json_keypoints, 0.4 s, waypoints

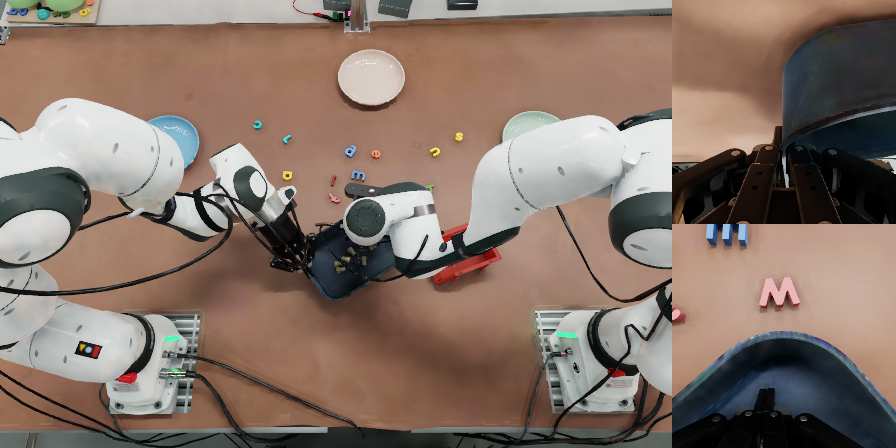R 281 -3 16, 25 -5 -97, -19 -98 0, 4. L 163 139 59, -60 -46 -66, 49 -86 14, 5. Camera -50 57 1034, 33 1 -94, -1 -100 -2
{"right": {"points": [250.5, 3.6, 132.2, 283.1, 9.0, 16.2, 278.6, -14.2, 16.3]}, "left": {"points": [235.0, 194.0, 138.3, 169.6, 128.6, 60.8, 157.2, 150.1, 57.2]}}

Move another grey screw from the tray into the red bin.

{"right": {"points": [242.6, 3.4, 168.2, 274.8, 7.1, 52.2, 271.0, -12.8, 52.3]}, "left": {"points": [235.2, 194.0, 138.1, 168.5, 130.8, 60.2, 158.6, 148.0, 57.3]}}
